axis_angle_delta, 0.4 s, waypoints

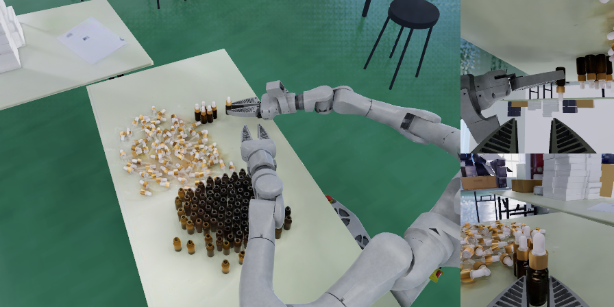R 781 -14 51, 73 63 -25, 65 -76 -1, 20. L 597 64 146, 76 -59 -28, 62 79 0, 36. Camera -7 719 1096, 47 -43 -77, -68 -73 0

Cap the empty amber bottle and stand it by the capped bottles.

right position: 0.8 0.0 -2.7; rotation: -0.28 0.21 -0.94 1.6; gripper: 0.9
left position: 0.0 0.0 0.0; rotation: -0.19 0.62 -0.76 0.1; gripper: 3.8
